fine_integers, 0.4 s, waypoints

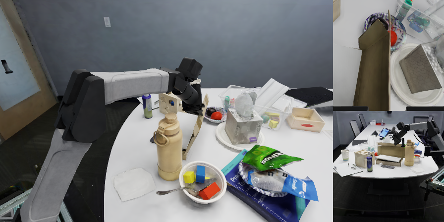R 596 -24 185, 75 7 -66, 40 -84 36, 6. Camera 112 -329 549, 59 61 -53, 70 -71 -3
59616,-2448,18506,26010,7939,12033,578

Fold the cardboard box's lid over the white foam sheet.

57469,3245,19372,25336,7908,12242,0
